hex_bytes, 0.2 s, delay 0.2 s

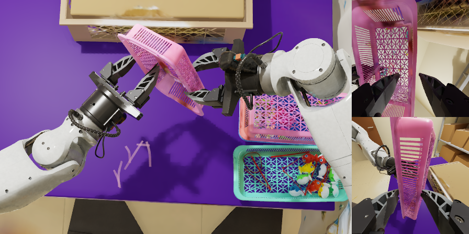R 37 1021 294, -82 56 10, 19 10 98, 51. L -61 1055 344, 67 -6 74, -69 29 66, 45. Camera 1343, 0 98 21, 100 0 0

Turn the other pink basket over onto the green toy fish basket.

77E7D97D577277177F89F7F282368A8008008006B5
